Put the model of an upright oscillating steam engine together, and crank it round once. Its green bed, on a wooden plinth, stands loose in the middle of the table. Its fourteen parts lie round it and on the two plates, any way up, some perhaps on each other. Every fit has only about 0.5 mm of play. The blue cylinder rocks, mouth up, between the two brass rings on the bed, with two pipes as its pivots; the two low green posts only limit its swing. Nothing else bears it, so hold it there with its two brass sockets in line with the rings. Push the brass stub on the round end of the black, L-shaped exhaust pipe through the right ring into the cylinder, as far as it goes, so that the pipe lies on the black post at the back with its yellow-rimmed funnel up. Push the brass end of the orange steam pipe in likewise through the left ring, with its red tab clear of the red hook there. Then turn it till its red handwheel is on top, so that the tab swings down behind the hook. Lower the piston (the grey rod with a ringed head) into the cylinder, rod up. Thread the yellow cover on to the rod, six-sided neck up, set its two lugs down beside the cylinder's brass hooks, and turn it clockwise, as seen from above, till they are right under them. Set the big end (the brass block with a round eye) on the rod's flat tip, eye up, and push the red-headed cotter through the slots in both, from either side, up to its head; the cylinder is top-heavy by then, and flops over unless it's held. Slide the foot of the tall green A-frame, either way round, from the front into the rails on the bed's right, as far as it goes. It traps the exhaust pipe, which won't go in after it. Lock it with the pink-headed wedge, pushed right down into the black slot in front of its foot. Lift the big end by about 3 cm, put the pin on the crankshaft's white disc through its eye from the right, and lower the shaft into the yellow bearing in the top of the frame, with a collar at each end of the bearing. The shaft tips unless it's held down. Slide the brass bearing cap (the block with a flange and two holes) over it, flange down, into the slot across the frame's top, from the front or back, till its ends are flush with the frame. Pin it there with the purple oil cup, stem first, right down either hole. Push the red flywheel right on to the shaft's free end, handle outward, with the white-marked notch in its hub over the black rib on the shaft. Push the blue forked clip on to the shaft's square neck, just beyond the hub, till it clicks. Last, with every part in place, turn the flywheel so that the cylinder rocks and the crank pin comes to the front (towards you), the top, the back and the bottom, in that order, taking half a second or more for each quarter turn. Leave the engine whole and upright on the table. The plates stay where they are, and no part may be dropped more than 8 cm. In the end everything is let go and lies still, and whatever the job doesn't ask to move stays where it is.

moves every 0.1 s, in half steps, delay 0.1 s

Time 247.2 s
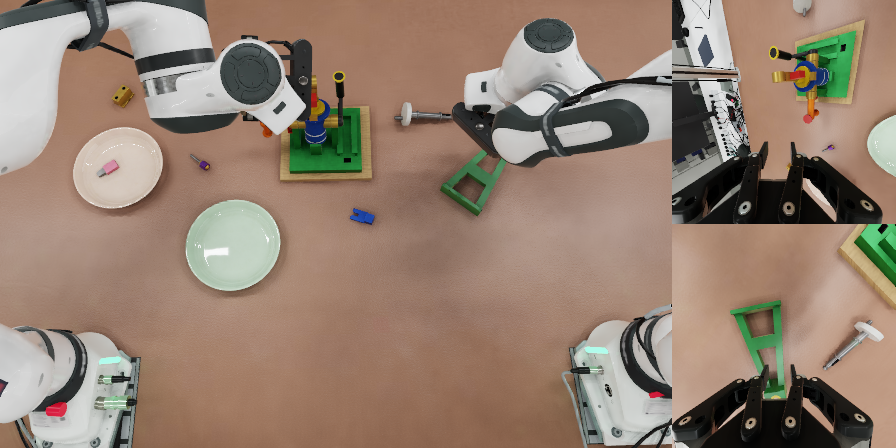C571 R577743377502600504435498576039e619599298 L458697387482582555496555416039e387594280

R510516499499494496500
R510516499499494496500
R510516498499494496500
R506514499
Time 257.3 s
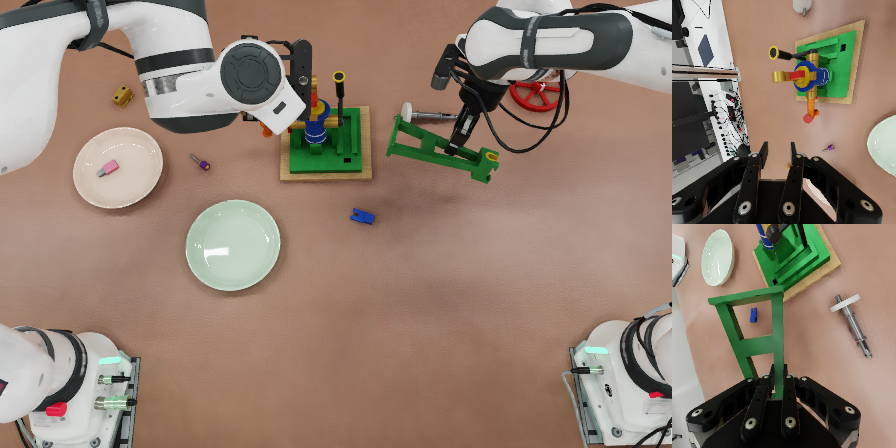C571 R553730367474589463539544581015e617602305 L458697387482582555496555416039e387594280

R444476491447584493490
R444476489445582493490
R446476489442580492490
R445476487440578492490
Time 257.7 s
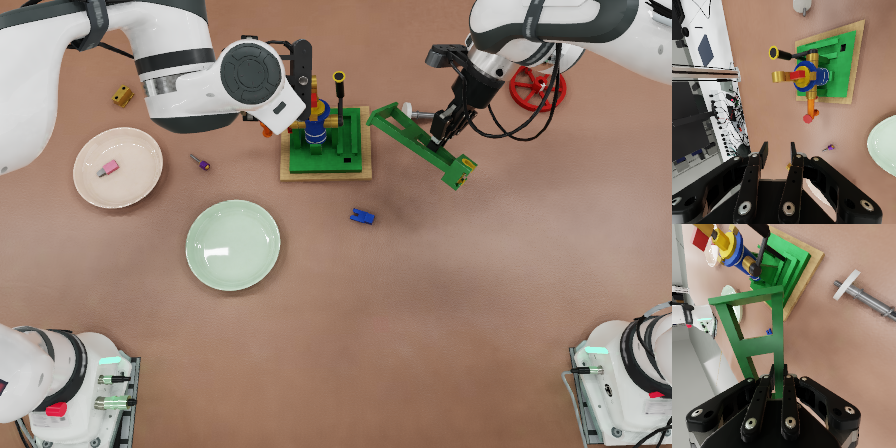C571 R543724364456578455565562543015e617603307 L458697387482582555496555416039e387594280

R445476487438576493490
R445478487434574494490
R449480484433574494490
R451484479429572495490
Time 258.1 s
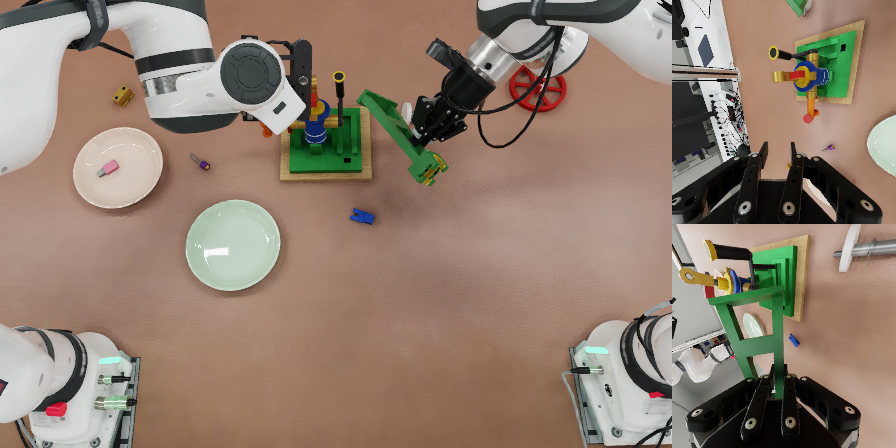C571 R532718363438562453573569496015e617604308 L458697387482582555496555416039e387594280

R454488474427568496490
R456490472425566498490
R456490472423564499490
R456492472422562501490
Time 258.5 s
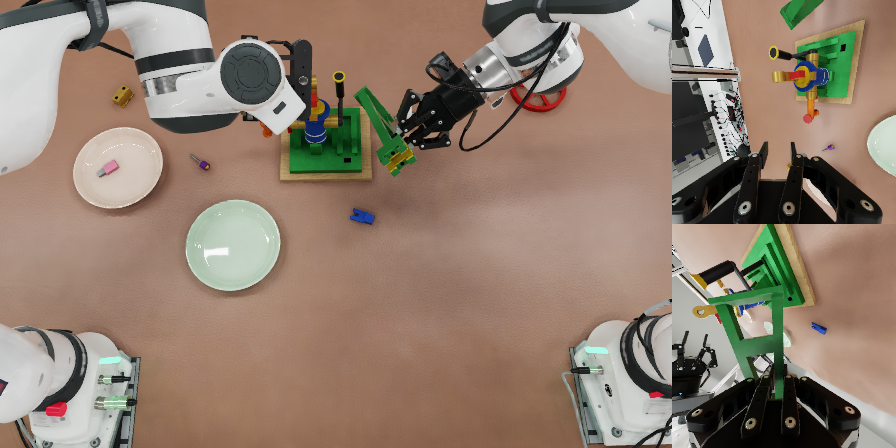C571 R521713360420544458560561448015e617604309 L458697387482582555496555416039e387594280

R458494472420560502490
R458500473419556506490
R460504473418554508490
R461512475417552513490
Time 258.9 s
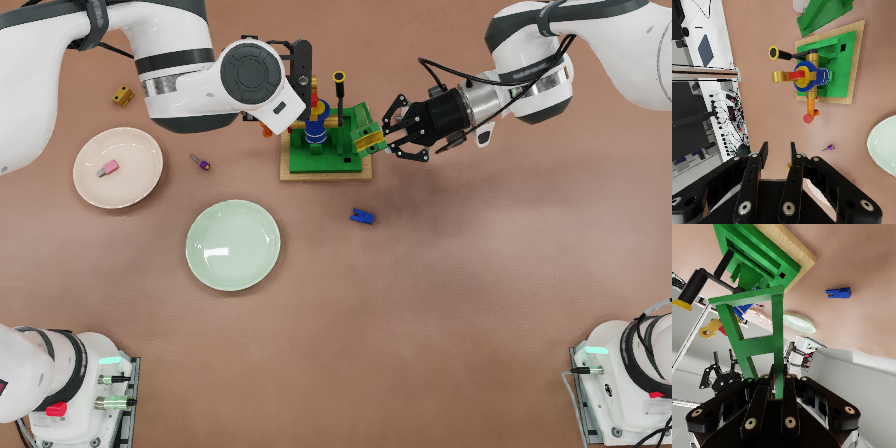C571 R510709358407524472536537414015e616605309 L458697387482582555496555416039e387594280

R461518475417548515490
R465530478423542515490
R472540480430534516490
R487556489449522509490
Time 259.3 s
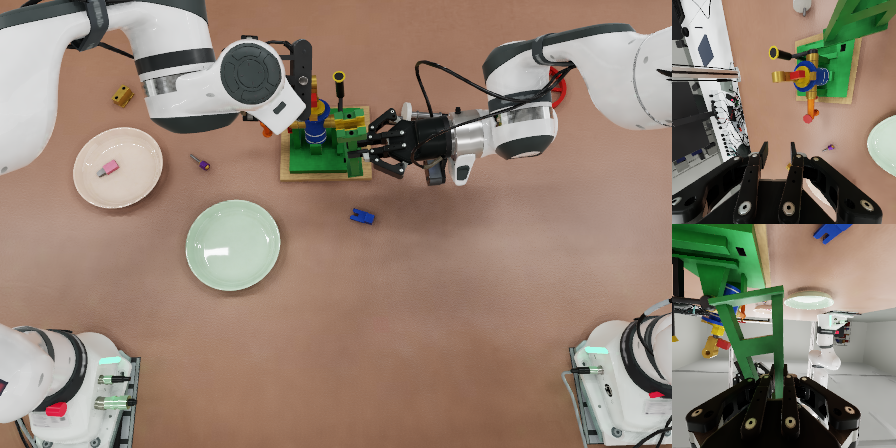C571 R501708356401505491509505401015e614607311 L458697387482582555496555416039e387594280

R499570496464514505490
R509574502477506500490
R510572506485502498490
R508554506489500497490
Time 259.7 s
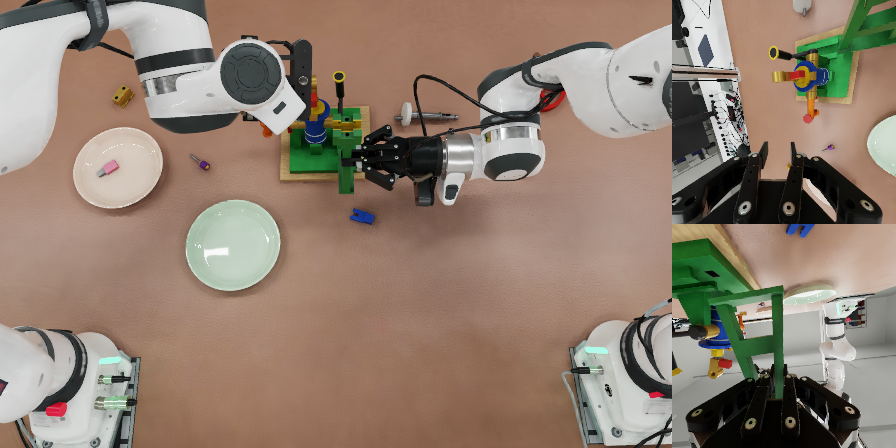C571 R500715356400500498502489401015e611611316 L458697387482582555496555416039e387594280

R506540500493500498490
R507528494495498497490
R508522490495498497490
R508520490495498495490
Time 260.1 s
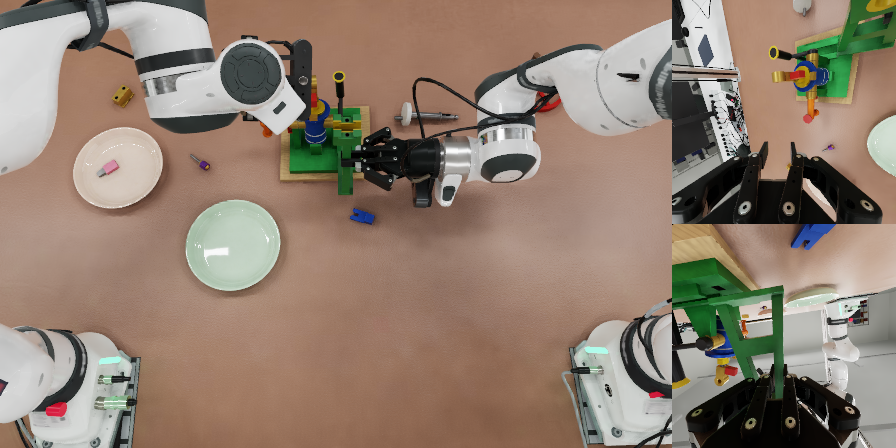C571 R499719357400499500501488401015e611614319 L458697387482582555496555416039e387594280

R510520489495498495490
R510520489495498495490
R508518490495498495490
R506512490497498497490
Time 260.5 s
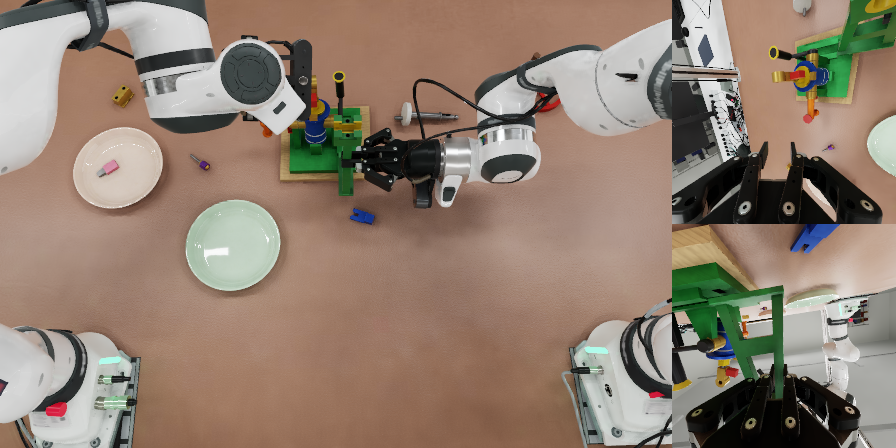C571 R500720357400499500500487401015e610615320 L458697387482582555496555416039e387594280

R504508491
R504502491
R502500491
R500498494
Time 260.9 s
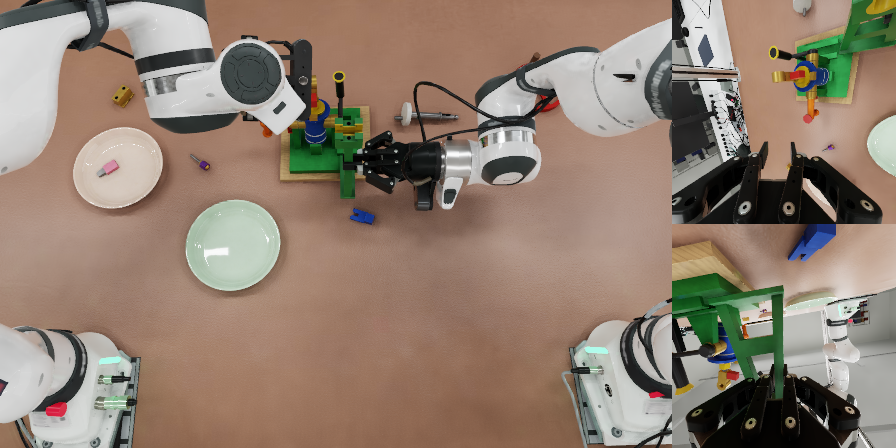C571 R500722357400500500500486401015e610615320 L458697387482582555496555416039e387594280

R501496496
R501496498
R502496500
R502496500
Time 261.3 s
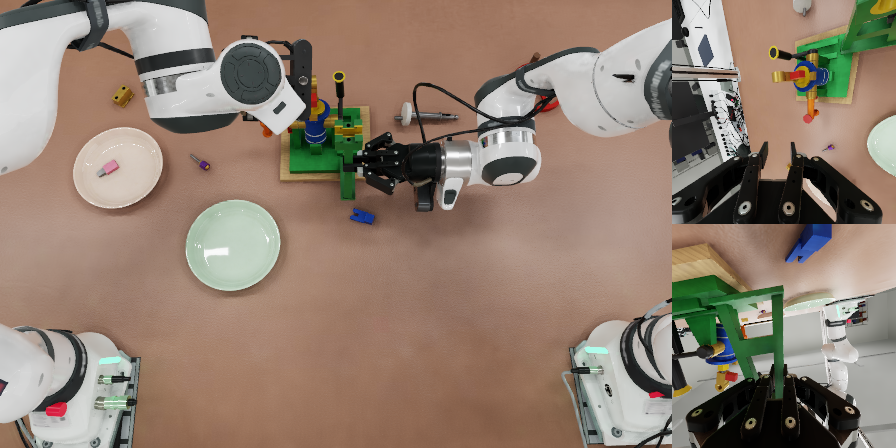C571 R500722356400500499501486401015e610615320 L458697387482582555496555416039e387594280

R500494500
R500496500
hold
hold
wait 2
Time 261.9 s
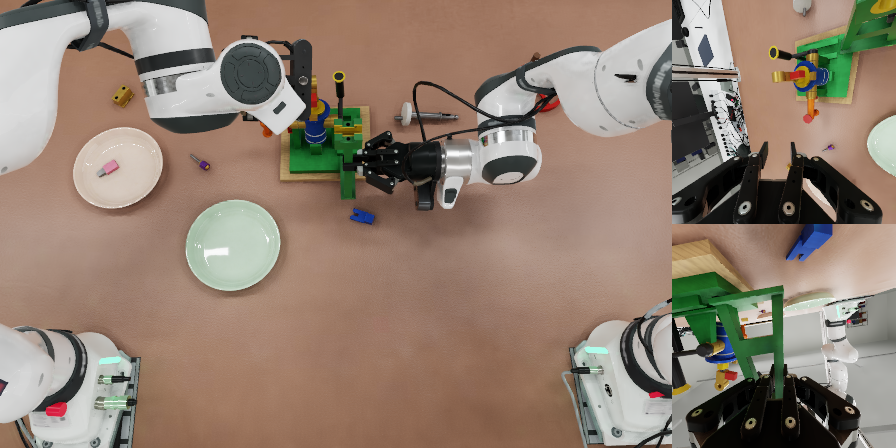C571 R500721356400501499501486401015e610615320 L458697387482582555496555416039e387594280

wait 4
R500500500
R500502500
R500504500
R498506499
R498508499
R498510499
R499510502
R498508507
R499508511
R497508511
R497508511
R494506510
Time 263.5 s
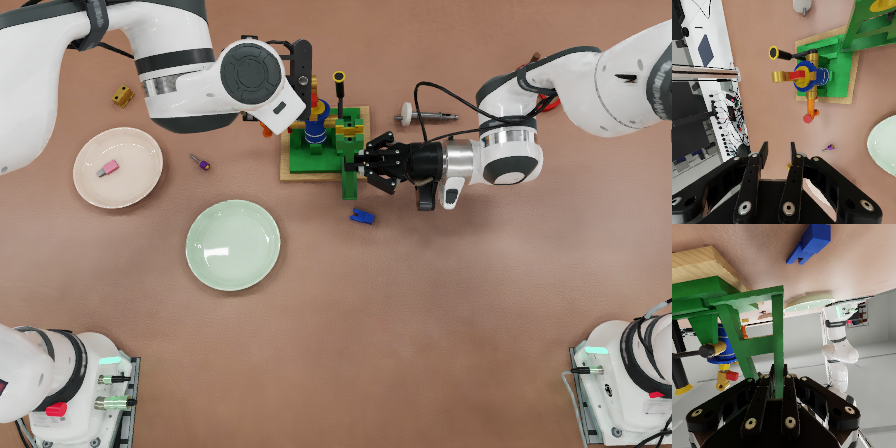C571 R501722356400501499501486401015e610615320 L458697387482582555496555416039e387594280

R494506510
R493506512
R493506514
R492506517
R491506521
R489504523
R490504525
R490506525
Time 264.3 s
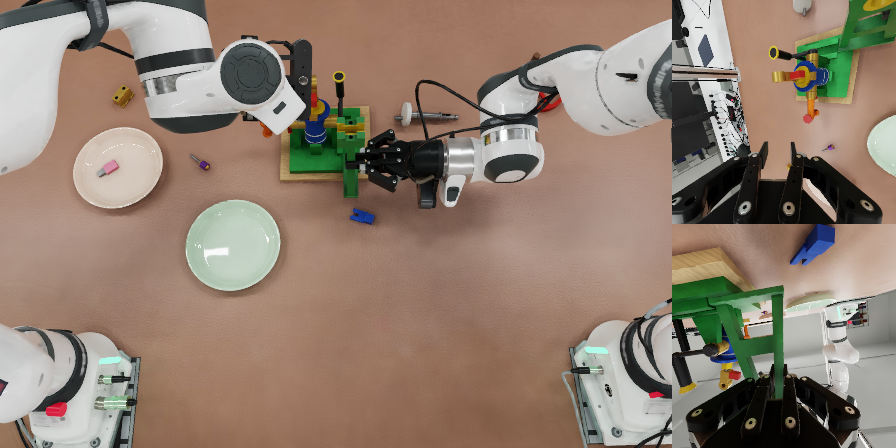C571 R502722358400501499501486401015e610615320 L458697387482582555496555416039e387594280

R490508527
R489508532
R488508534
R489510538
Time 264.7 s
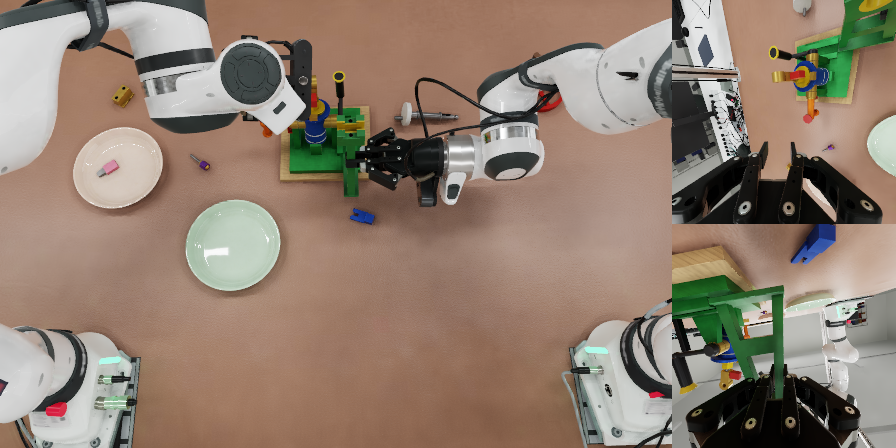C571 R502721358400501498502485401015e611615320 L458697387482582555496555416039e387594280

R488510536
R490512534
R489512532
R491514531
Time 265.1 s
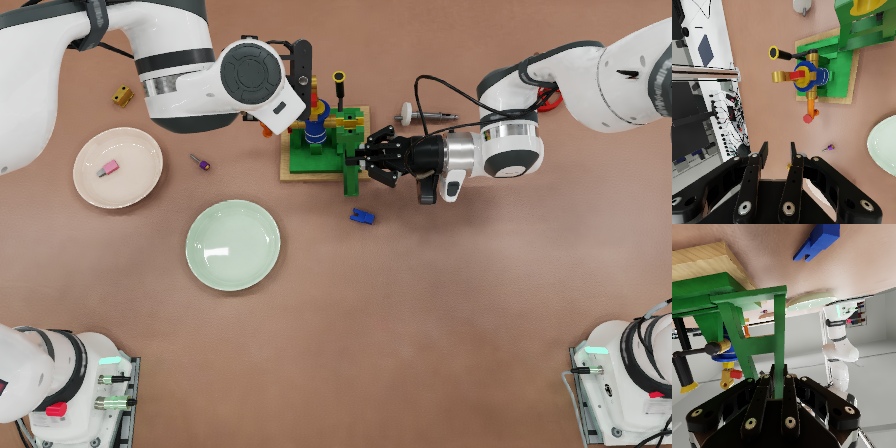C571 R501721359400501498502485401015e611615320 L458697387482582555496555416039e387594280

R491514529
R492514527
R495514522
R498516523
